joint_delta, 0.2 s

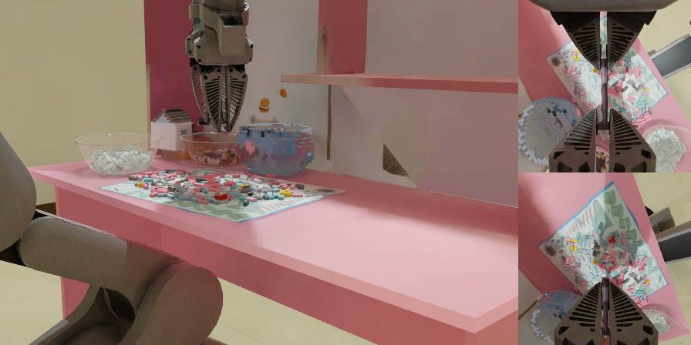R joints 35 -37 -125 -112 -69 55 6, 456 -78 126, 12 17 -98, -87 48 -2, 12. L joints -29 18 128 -85 -46 18 -60, 510 15 134, -6 -13 -99, -87 49 -1, 26. Camera -276 -986 258, 66 73 -19, 74 -67 0

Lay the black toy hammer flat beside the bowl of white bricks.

R500500500500500500500488 L507498502501500503505499
